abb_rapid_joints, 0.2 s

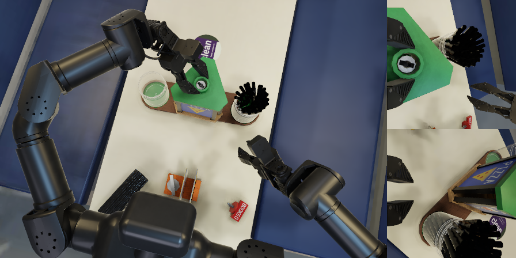R joints -53 -96 50 -147 -98 52 -6, 331 -207 146, 34 40 -85, 76 -64 0, 29. L joints -116 28 -115 -78 64 17 -65, 489 -11 240, -16 -55 -82, -96 28 0, 52. Camera 166 -68 1259, 17 4 -98, 22 -98 -1
T_ROB_R: MoveAbsJ [-52.9,-95.7,50.2,-146.6,-98.0,52.0,-5.6], vmax, fine, tool0;
T_ROB_R: g_MoveTo 29.2;
T_ROB_L: MoveAbsJ [-115.6,27.6,-115.5,-78.2,63.6,17.5,-65.0], vmax, fine, tool0;
T_ROB_L: g_MoveTo 51.6;

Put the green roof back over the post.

T_ROB_R: g_MoveTo 29.6;
T_ROB_L: MoveAbsJ [-115.0,27.8,-115.7,-78.7,63.5,17.2,-64.2], vmax, fine, tool0;
T_ROB_L: g_MoveTo 30.4;
